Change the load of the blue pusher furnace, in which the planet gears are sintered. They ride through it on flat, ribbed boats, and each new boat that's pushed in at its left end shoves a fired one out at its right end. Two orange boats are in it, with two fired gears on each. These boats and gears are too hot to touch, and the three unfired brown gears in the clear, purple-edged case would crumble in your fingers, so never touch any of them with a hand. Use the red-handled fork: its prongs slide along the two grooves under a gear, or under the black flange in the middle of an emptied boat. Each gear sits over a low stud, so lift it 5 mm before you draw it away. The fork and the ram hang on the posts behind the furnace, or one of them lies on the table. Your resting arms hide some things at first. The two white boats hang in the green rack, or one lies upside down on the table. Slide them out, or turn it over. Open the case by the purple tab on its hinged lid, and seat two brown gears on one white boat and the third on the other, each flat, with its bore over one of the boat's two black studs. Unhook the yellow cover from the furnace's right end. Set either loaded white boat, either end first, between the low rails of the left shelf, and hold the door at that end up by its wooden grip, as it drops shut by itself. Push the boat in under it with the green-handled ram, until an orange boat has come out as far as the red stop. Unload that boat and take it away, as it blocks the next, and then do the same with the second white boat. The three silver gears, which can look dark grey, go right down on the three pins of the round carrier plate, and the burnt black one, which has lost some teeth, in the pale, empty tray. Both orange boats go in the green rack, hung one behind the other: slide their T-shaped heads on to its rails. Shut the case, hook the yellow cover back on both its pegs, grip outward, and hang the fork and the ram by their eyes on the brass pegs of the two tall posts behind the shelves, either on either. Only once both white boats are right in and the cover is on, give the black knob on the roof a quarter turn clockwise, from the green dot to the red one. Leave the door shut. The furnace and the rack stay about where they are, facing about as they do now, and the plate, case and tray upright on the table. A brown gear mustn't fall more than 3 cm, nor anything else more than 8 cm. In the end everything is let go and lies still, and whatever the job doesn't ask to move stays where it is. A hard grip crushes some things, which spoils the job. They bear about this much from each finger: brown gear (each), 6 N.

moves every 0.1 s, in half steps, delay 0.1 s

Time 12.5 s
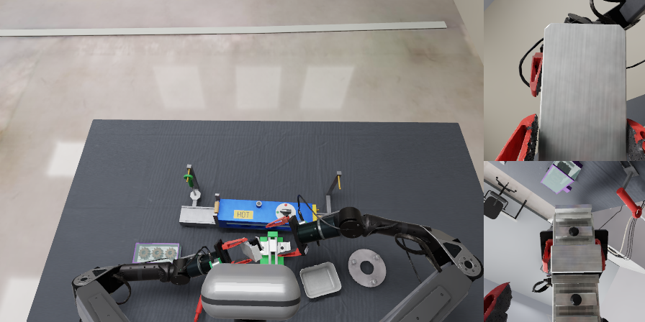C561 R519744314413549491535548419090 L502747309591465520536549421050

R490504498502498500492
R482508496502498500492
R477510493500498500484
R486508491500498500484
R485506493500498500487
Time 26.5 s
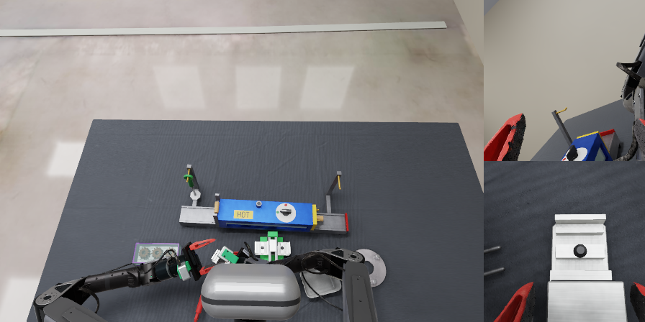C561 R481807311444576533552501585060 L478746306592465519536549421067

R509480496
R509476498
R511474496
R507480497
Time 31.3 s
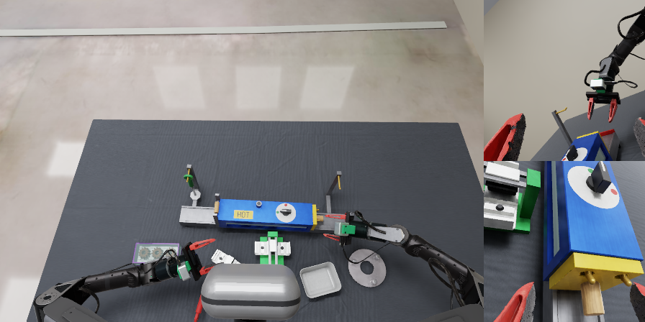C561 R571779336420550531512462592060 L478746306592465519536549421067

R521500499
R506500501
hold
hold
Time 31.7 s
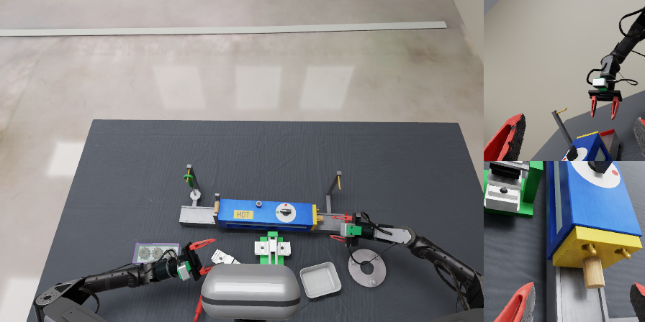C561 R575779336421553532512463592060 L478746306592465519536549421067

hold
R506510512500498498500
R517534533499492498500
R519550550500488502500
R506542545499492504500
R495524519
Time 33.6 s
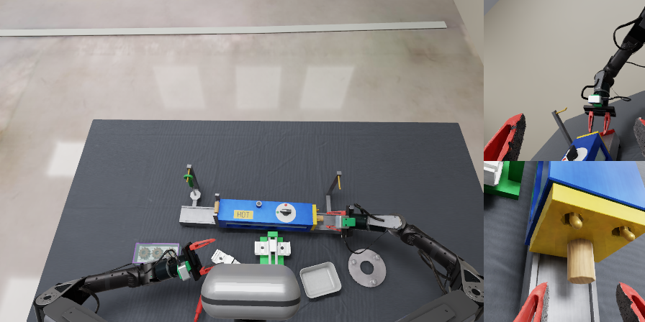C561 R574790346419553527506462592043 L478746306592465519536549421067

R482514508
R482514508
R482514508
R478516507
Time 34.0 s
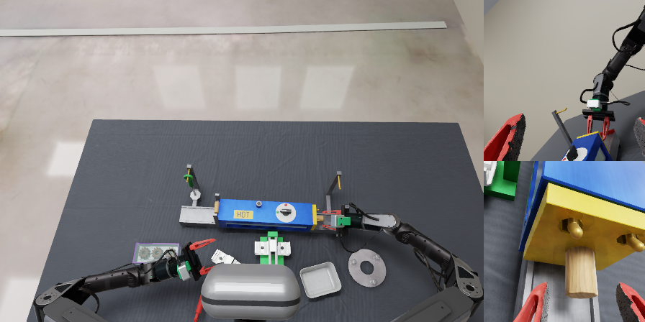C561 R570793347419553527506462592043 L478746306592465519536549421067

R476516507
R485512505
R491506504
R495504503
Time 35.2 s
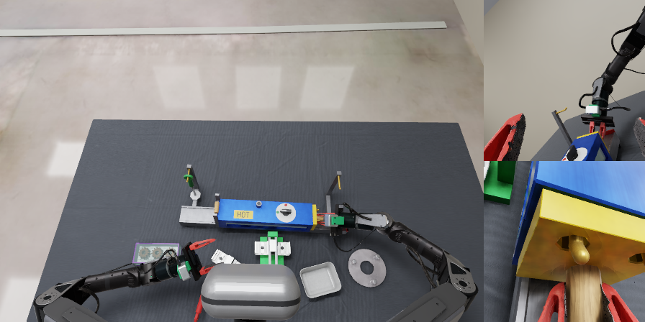C561 R566795348419553527506462592022 L478746306592465519536549421067

R500502500500500500480
R500496500
R502492499
R508490500
R512490501
R512492501
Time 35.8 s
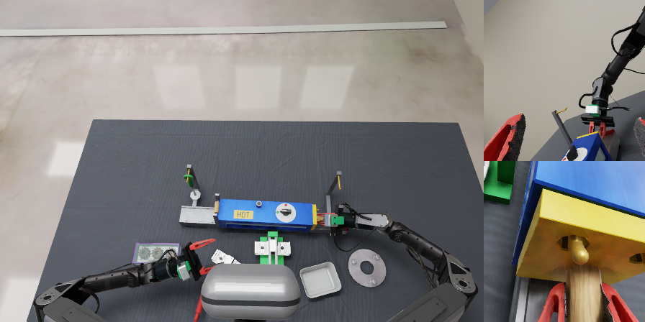C561 R567795348419553527506462592022 L478746306592465519536549421067

R515492499
R518492500
R520492501
R522490501
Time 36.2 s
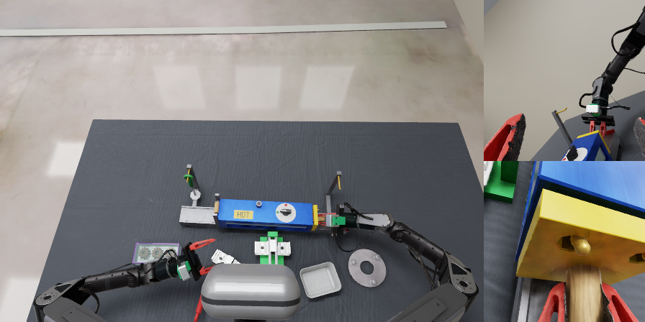C561 R568795348419553526505462592022 L478746306592465519536549421067

R524490502
R526492502
R526492502
R522492501
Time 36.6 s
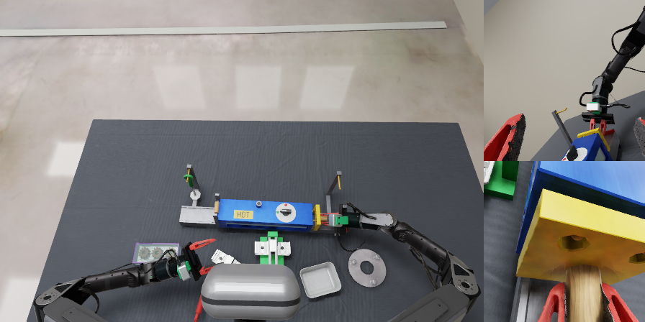C561 R570794348419553526505462592022 L478746306592465519536549421067

R518494500
R516492502
R514492501
R511482498
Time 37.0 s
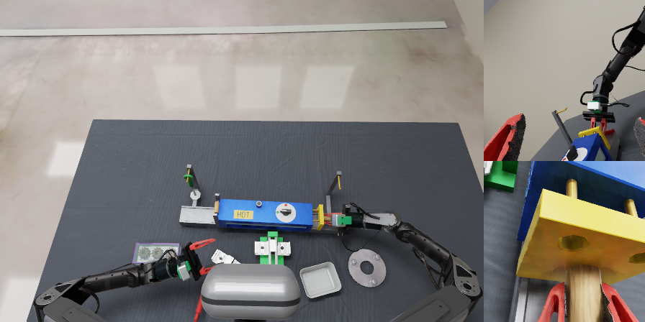C561 R573795348419553526505462592022 L478746306592465519536549421067

R509474496
R511466496
R511466496
R508474500
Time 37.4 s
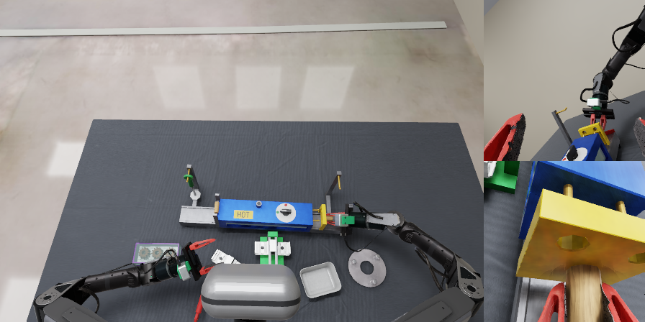C561 R575792347420553526505462592022 L478746306592465519536549421067

R504484501
R500488500
R500490500
R500490500
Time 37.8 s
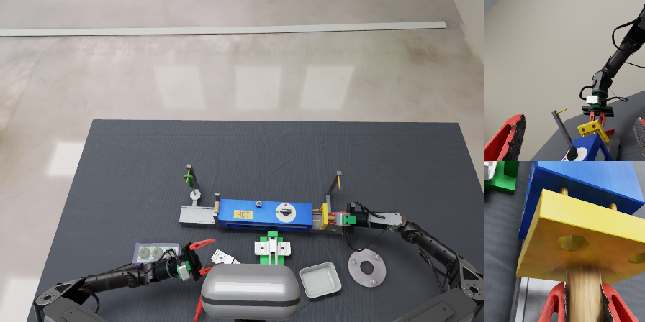C561 R575790347420553527505462592022 L478746306592465519536549421067

R500492500
R500494500
hold
hold
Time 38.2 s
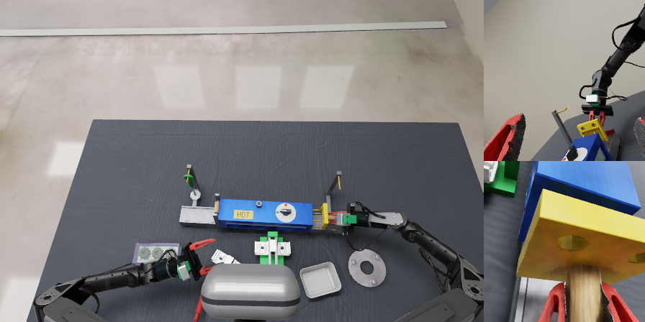C561 R575789347419553527505461592022 L478746306592465519536549421067

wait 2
R510500502502496499490
R534498506510492494490
R566494515518486486490
R593486515523482481490
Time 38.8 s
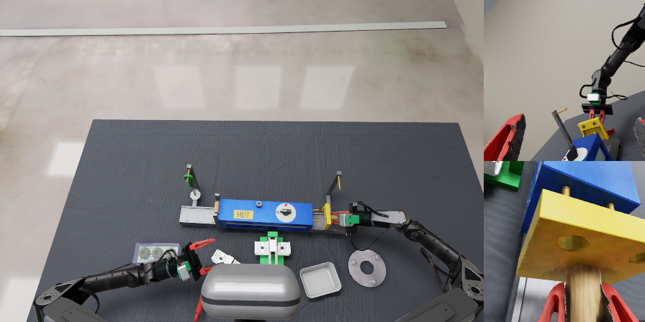C561 R579789348419554524499457590022 L478746306592465519536549421067

R609480517527480480490
R611478509527480482490
R601474505522482485490
R580476500517486490490
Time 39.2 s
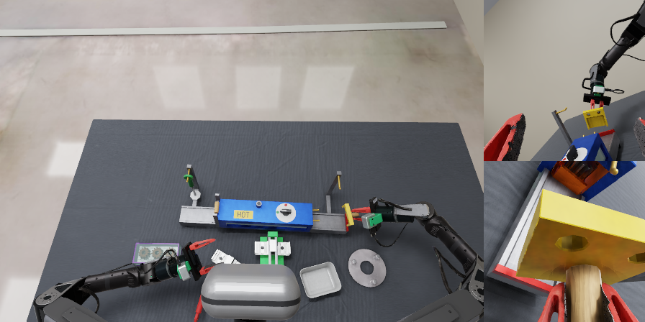C561 R601784349423561521475442577022 L478746306592465519536549421067

R551482502512492494490
R522494501
R506498501
hold
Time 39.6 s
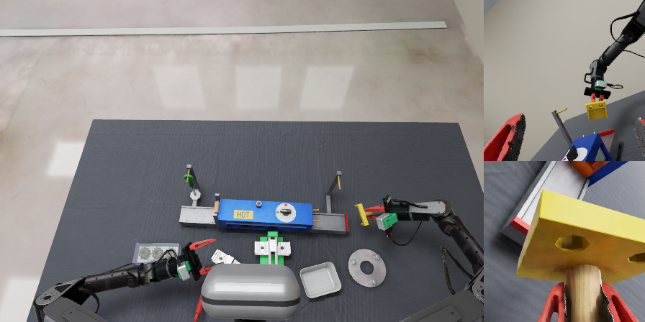C561 R608782349424562522471439574022 L478746306592465519536549421067

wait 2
R500502500
R501506502505496495490
R504510501512492491490
R506516501517488488490
R506520499522484487490
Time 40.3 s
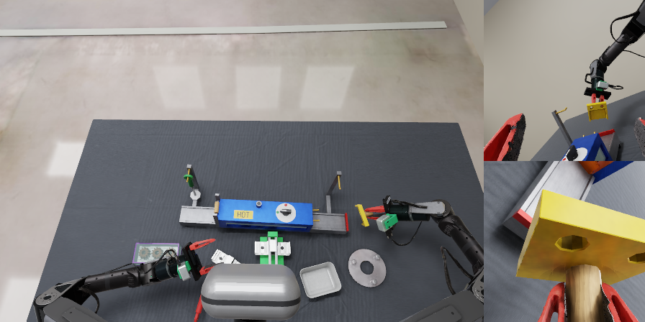C561 R609783349426564522464435566022 L478746306592465519536549421067

R510526500526480484490
R513530499529476480490
R515532499532474477490
R513532499534470475490
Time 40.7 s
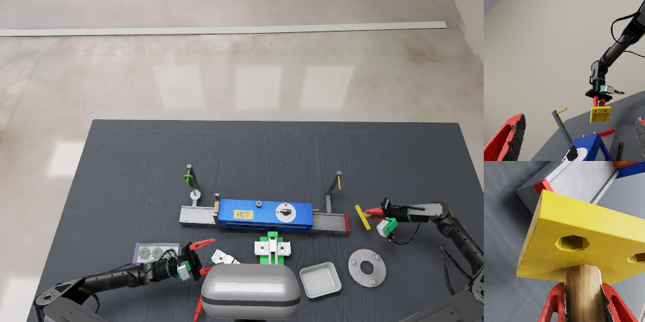C561 R611788350431569524444429542022 L478746306592465519536549421067

R515534497537468474490
R515534497537464474490
R515534495537462472490
R516532500538462470490
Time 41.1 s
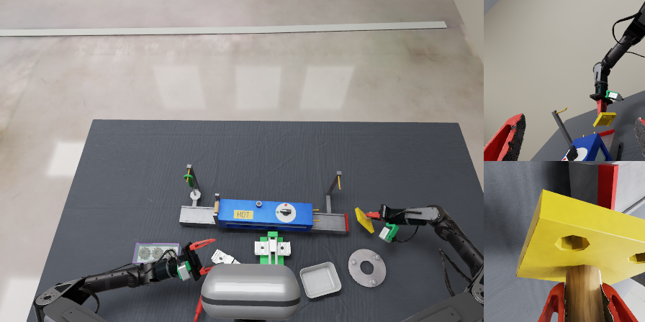C561 R614793350437573527426434509022 L478746306592465519536549421067

R515530497538462470490
R515530497535460471490
R515528495533460471490
R515526499533462471490
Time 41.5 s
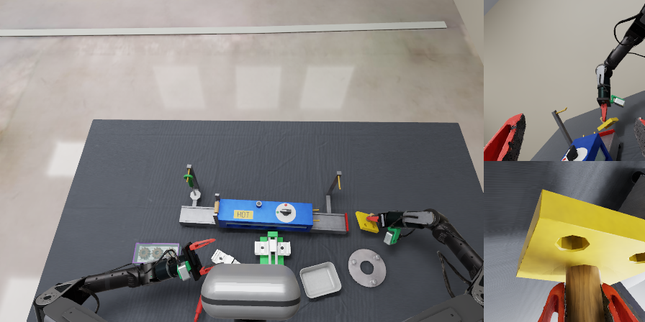C561 R617798350445578530417454468022 L478746306592465519536549421067

R511524496531462472490
R511522496526464475490
R509520496524468477490
R509518498523472479490
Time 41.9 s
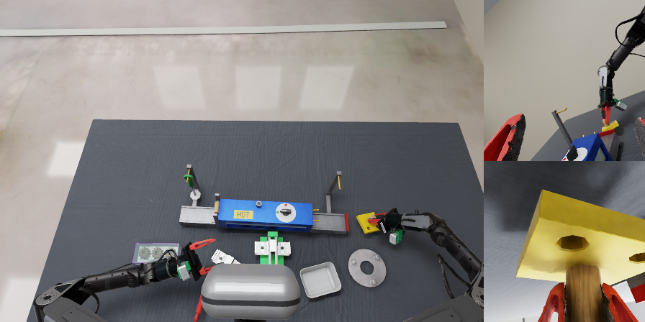C561 R619802351451581533424480438022 L478746306592465519536549421067

R507516496519474482490
R507512496514480485490
R507510497510486490490
R505506497508492494490
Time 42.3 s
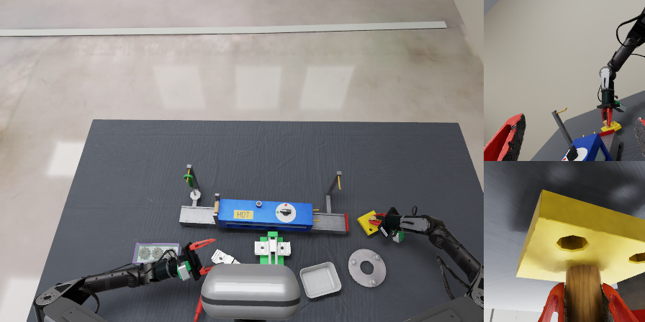C561 R620805350455582535435497424022 L478746306592465519536549421067

R504506499
R502504499
R502504499
R502504499
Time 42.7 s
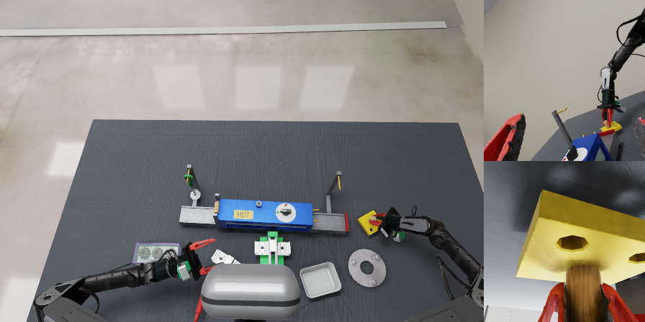C561 R620805350455582536437500423022 L478746306592465519536549421067

R502504499
hold
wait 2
R498508500
R498518501
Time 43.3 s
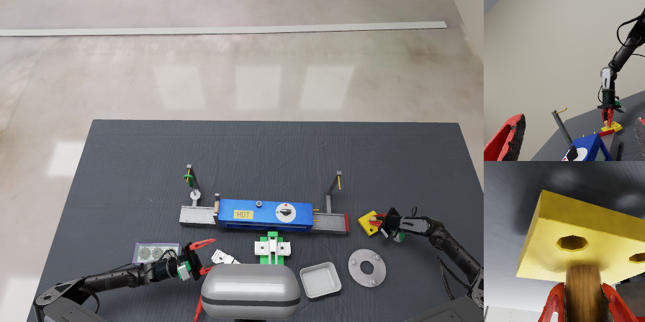C561 R620806350456582537437501423022 L478746306592465519536549421067

R498524501
R500524502
R493518503
R495512503
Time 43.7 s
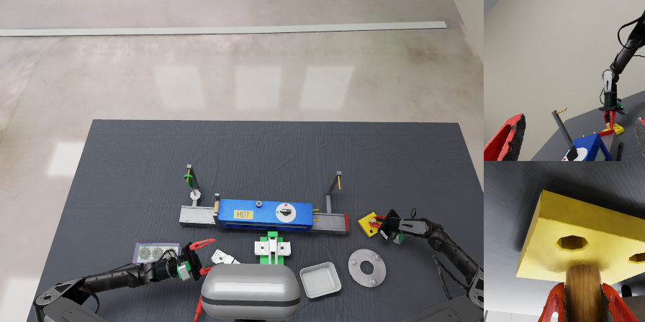C561 R621810350456582537437501423022 L478746306592465519536549421067

R497508503
R497508503
R497506503500500502522
R497504503500500502522
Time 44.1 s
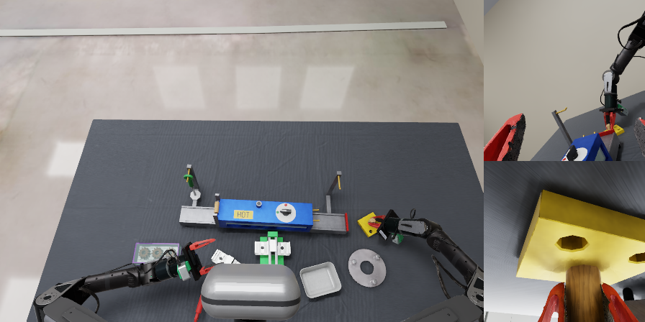C561 R621810350456582537437501423025 L478746306592465519536549421067

R498504501498500500517
R498504500
R496502499
R496502499
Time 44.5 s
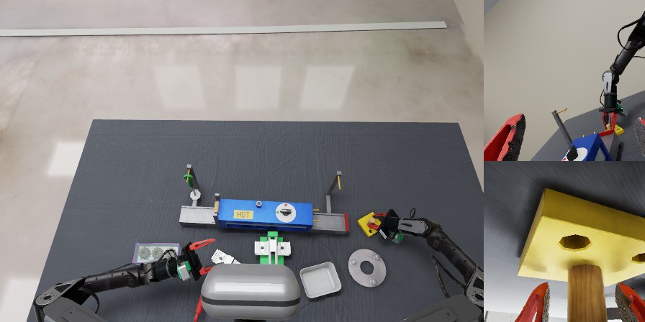C561 R621810351456582537437501423042 L478746306592465519536549421067

hold
R502490499
R507478496
R508478494
R514474493
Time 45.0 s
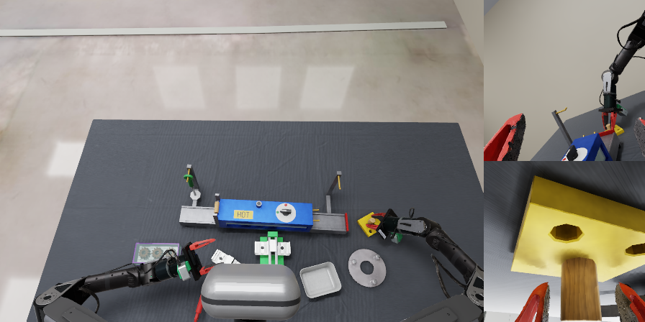C561 R620808350455582536437500422042 L478746306592465519536549421067

R512472491
R510478494
R509478496
R505476495
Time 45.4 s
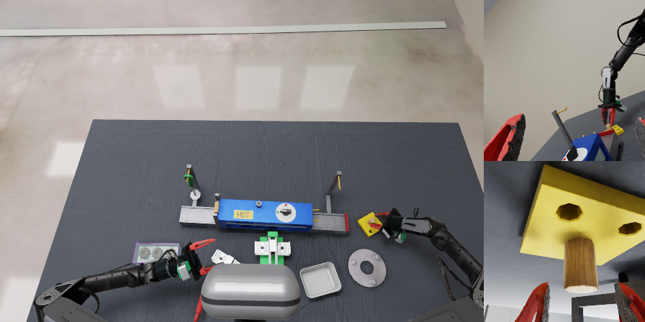C561 R621804349455582536437500422042 L478746306592465519536549421067

R505470497
R507468496
R507480497
R507490497
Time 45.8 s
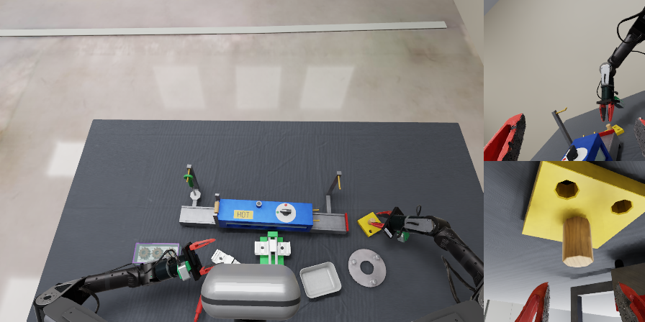C561 R622800349455582536437500422042 L478746306592465519536549421067

R503498497
R502498499
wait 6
L502502500
L511510507497500505500
L522520513491502510500
L532530522489502514500
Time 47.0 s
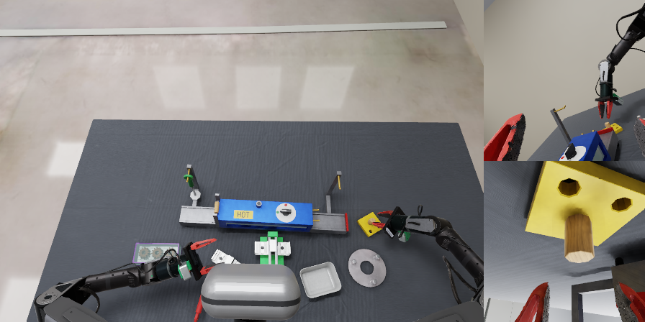C561 R622799349455582536437500422042 L480748307593468520534548419067

L539538527487504520500
L546546531484506523500
L552550534482504527500
L554556533481504530500
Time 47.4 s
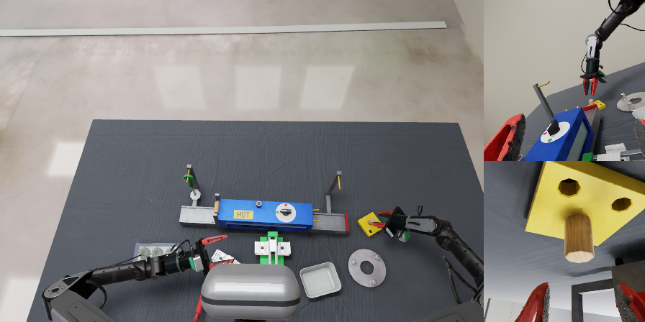C561 R622799349455582536437500422042 L487756312597484520525543413067

L554560531478506532500
L552562531477506536500
L551560528479506538500
L548558523479506538500
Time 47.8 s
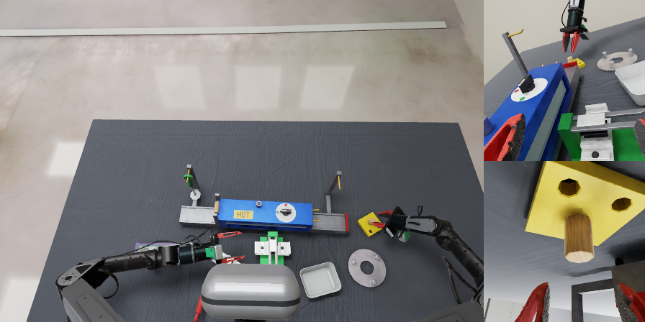C561 R622799349455582536437500422042 L498772319597517517511531406067

L543556520479504538500
L535552516478504540500
L526546512480504541500
L521540509483504539500
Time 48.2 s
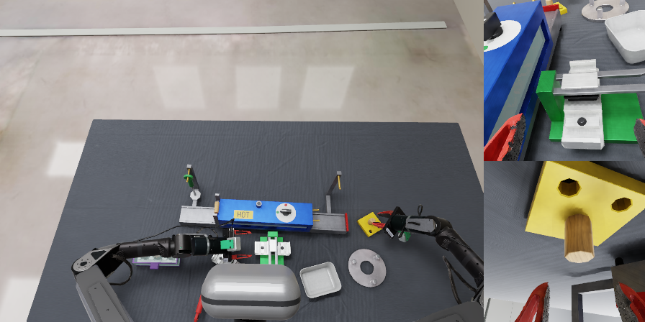C561 R622799349455582536437500422042 L503785322588547510502516401067

L513534507485504540500
L509528504487502538500
L505520505490502535500
L501516502491502531500
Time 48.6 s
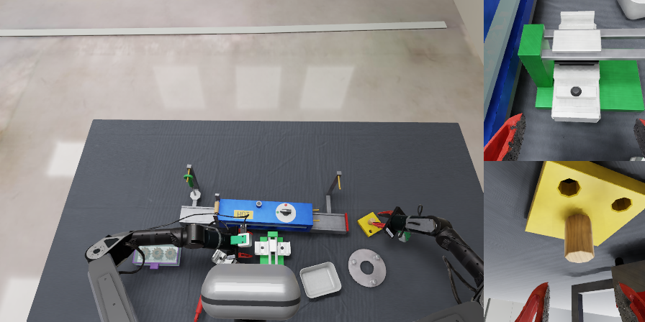C561 R622799349455582536437500422042 L504792322573568503499506400067

L497510503494502525500
L498506501495502521500
L496504501496500516500
L500500502500500510500
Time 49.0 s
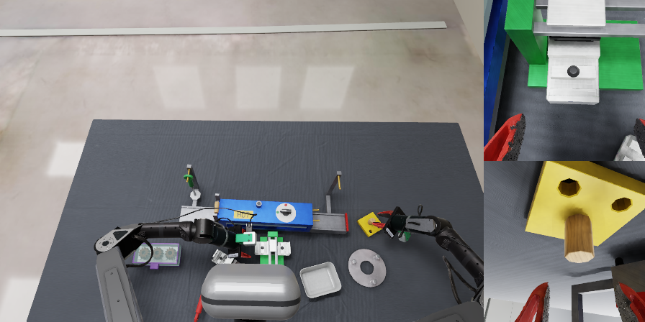C561 R622799349455582536437500422042 L502795322559581499497501400067

hold
hold
hold
hold
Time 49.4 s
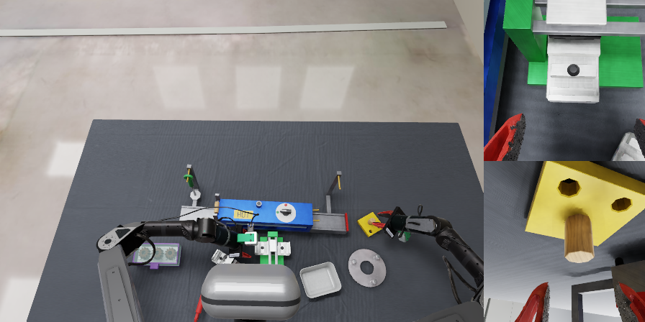C561 R622799349455582536437500422042 L502795322557582499497501400067

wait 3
L504512501500498500490
L510522502498494500490
L515526497498494500495
L516528493498496500500
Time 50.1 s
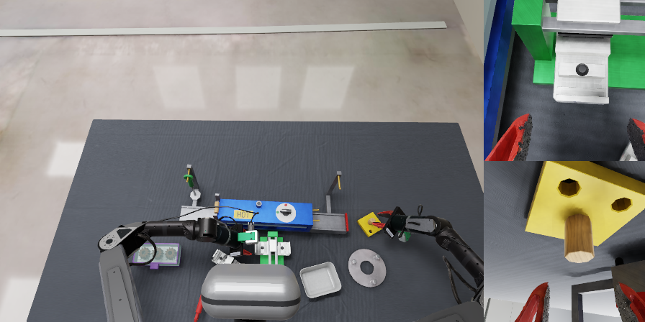C561 R622799349455582536437500422042 L503796324557582501500501400058

L518528492
L518526492
L518526492
L518526492
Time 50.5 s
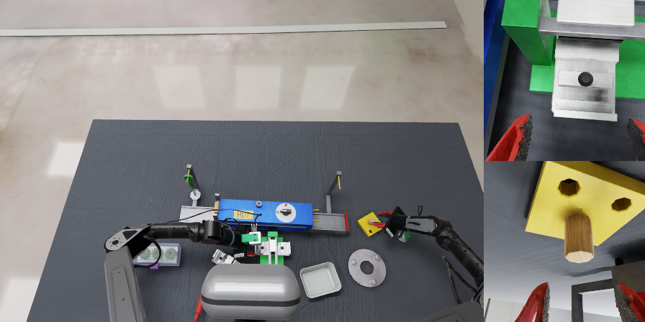C561 R622799349455582536437500422042 L506801324557582502502501400058

L512518493
L508512492
L505508495
L505508495
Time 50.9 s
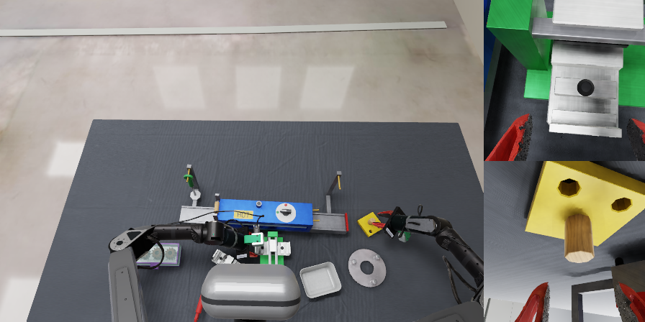C561 R622799349455582536437500422042 L508803324557582501502500400058

L503508495
L503506495
L501504496499500498460
L501504494499500498460
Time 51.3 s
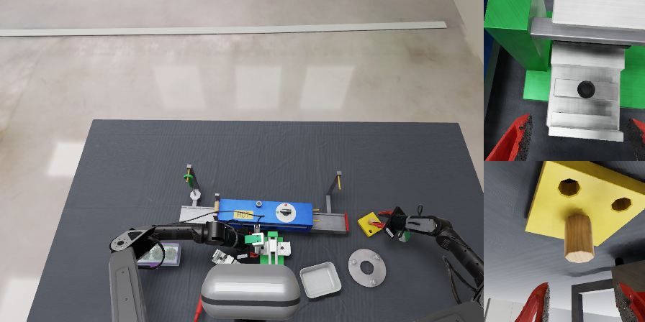C561 R622799349455582536437500422042 L508804324557582501502500400043

L501504496498500500460
L501504496500500500460
L499504498500500500460
L501502496500502500460
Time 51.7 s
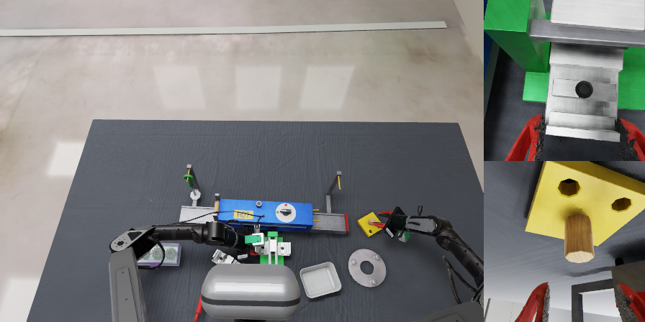C561 R622799349455582536437500422042 L509804324558582501502500400042

L499500496
L499496498
L497498485
L495502476
L495504470
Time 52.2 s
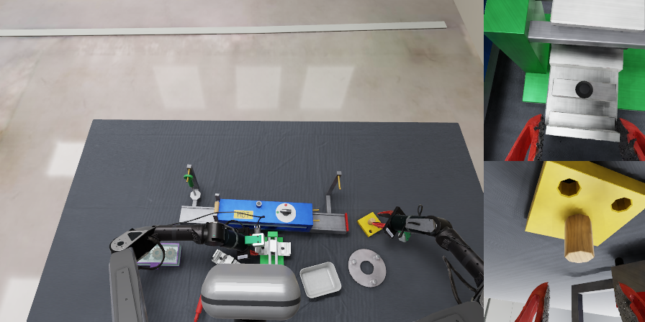C561 R622799349455582536437500422042 L509804322558582502502501400042

L495502468
L494502466
L495502468
L497502469
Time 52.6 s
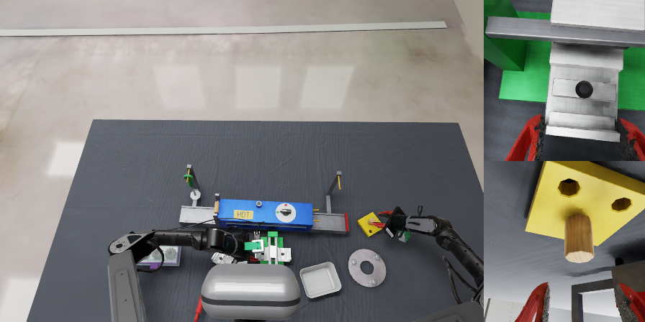C561 R622799349455582536437500422042 L508804317558581502502501400042

L497502469
L497502469
L495502468
L495502468
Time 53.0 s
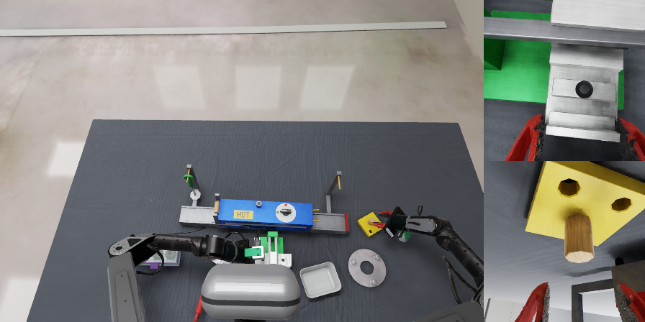C561 R622799349455582536437500422042 L508804312558582502502501400042

L495502468
L497502469
L495502468
L497502470
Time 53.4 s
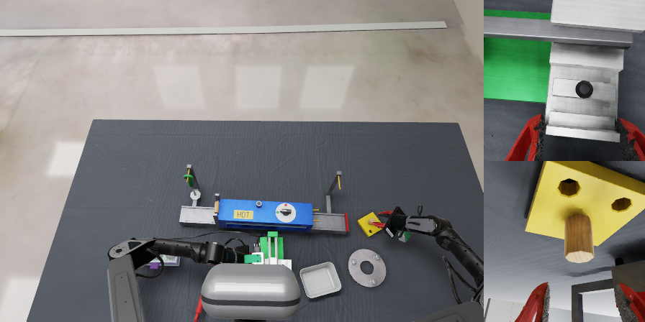C561 R622799349455582536437500422042 L508804307558582502502501400042

L495502468
L495502468
L495502468
L497500470
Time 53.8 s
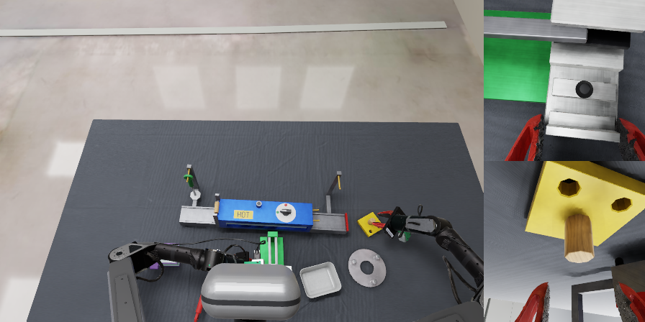C561 R622799349455582536437500422042 L508804302558582502501502400042

L496500472
L498500475
L497500477
L503484488
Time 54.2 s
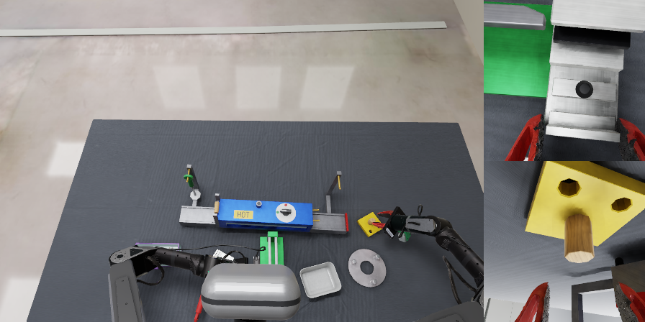C561 R622799349455582536437500422042 L506805296556583501502500400042

L511464496
L512458503
L511456507503502495490
L509454506
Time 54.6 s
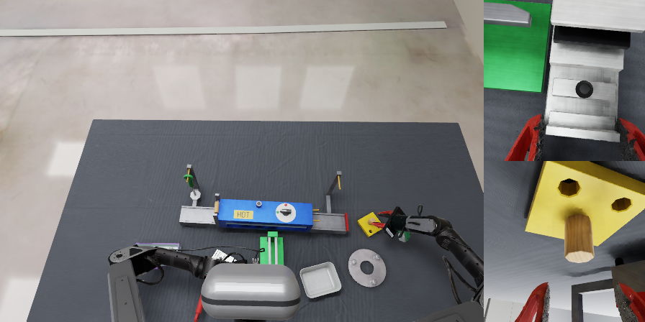C561 R622799349455582536437500422042 L506802295556583500503498400042

L509460506
L508472508505504497490
L507482506
L507484504
